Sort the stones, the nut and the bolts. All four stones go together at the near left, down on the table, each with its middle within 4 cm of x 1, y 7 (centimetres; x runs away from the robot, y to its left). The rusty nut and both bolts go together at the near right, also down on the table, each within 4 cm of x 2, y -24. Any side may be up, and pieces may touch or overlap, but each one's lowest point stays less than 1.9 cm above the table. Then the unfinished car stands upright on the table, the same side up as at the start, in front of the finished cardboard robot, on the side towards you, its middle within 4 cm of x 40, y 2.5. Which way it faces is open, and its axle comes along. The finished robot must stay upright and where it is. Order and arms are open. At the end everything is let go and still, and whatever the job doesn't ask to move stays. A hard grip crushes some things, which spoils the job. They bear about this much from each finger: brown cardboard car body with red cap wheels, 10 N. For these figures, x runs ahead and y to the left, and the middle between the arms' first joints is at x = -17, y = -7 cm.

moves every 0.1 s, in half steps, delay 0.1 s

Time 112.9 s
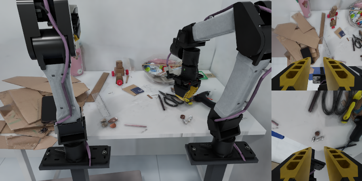C528 R551602426502600499577499564029 L438547435496588547600503503031

hold
hold
hold
hold
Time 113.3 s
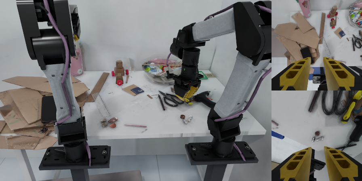C528 R551602426502600499577499564029 L438547435496588547600503503031

done
